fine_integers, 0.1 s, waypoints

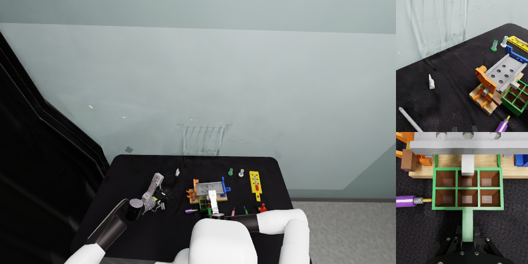R 375 -14 50, 49 10 -87, 17 -99 -2, 16. L 432 234 178, 66 -42 -62, -54 -84 0, 23. Camera -79 65 1197, 70 2 -71, 5 -100 3
37479,-1375,4956,-29662,-2426,-7939,1608,43156,23429,17779,25169,-7323,12272,2285

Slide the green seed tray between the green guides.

37658,-1411,5096,-29636,-2404,-8032,0,43180,23474,17807,25162,-7324,12277,2315
